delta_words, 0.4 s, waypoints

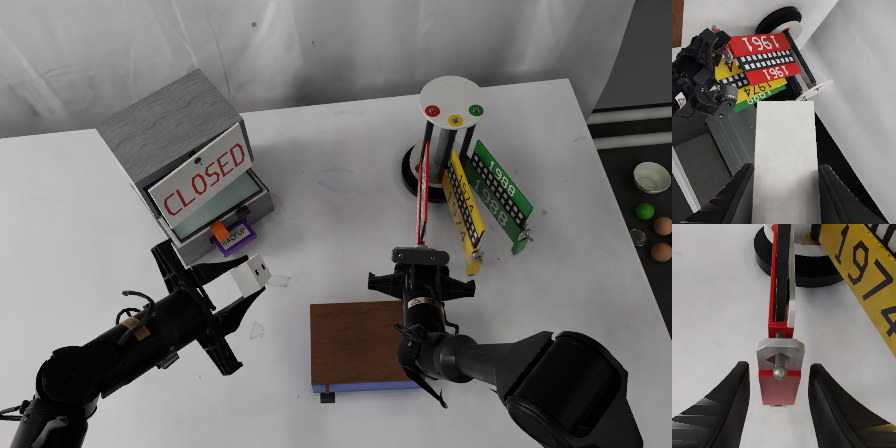R 118 878 405, 7 51 86, 100 1 -8, 33. L -125 639 271, 64 39 66, -47 -49 74, 34. Camera 944, -2 88 47, 100 2 0

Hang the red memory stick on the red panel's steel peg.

R left 2 up 24 near 30 tipaway 0 open 1 L left 28 down 77 away 14 tipaway 9 cw 8 tipleft 34 close 34
